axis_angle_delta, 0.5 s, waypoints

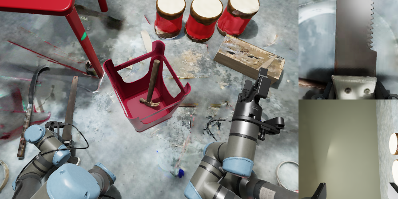R 445 -355 536, 94 -35 6, 6 -2 -100, 88. L 286 459 16, 0 0 -100, 4 -100 0, 63. Camera 150 -4 1080, 36 0 -93, 0 -100 0

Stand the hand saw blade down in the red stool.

right position: 0.0 0.0 0.0; rotation: -0.22 -0.14 -0.97 0.1
left position: 0.1 0.0 19.1; rotation: 0.70 -0.10 -0.71 16.6; gripper: 2.3
